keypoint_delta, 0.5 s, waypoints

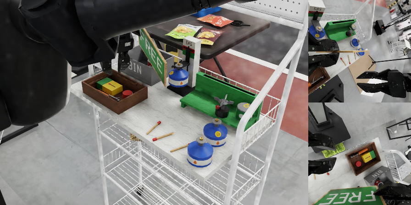R -113 463 831, -11 89 44, 93 -6 35, 21. L -46 412 984, 44 63 -64, -89 22 -39, 5. Camera 720, 0 57 82, 100 0 0

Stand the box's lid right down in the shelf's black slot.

R515435490511508491516500501 L481545443524482500513484500
